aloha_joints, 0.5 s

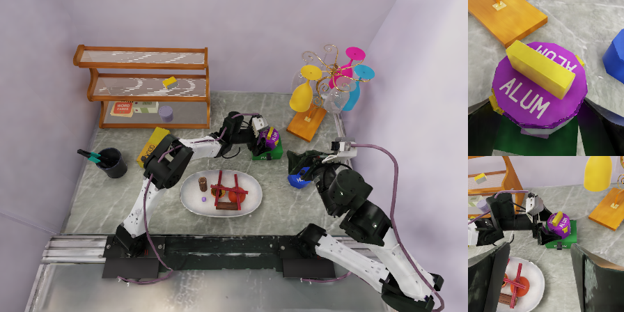R joints 48 29 55 -32 37 15, 203 -223 358, 98 20 -9, 17 -96 -21, 70. L joints -42 134 91 26 33 11, 413 -172 90, 24 -94 -23, -97 -25 1, 78. Camera -156 5 976, 48 -4 -87, 0 -100 5
[-0.726, 2.340, 1.587, 0.452, 0.583, 0.188, 0.88, 0.840, 0.509, 0.968, -0.561, 0.640, 0.269, 0.79]

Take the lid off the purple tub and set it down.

[-0.571, 2.078, 1.324, 0.237, 1.019, 0.466, 0.42, 0.768, 0.972, 0.901, -0.235, 0.155, 0.096, 0.79]
